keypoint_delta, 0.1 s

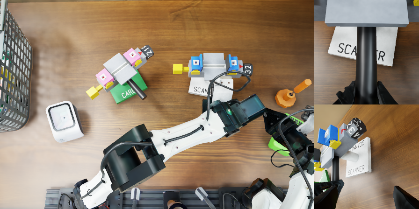R 328 761 206, -31 48 82, 68 71 -16, 62. L 174 812 273, 1 78 63, 100 0 -1, 20. Camera 906, -1 95 30, 100 1 0

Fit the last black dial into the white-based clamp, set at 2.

R500500500497497501503503499 L503502499488495506501494505
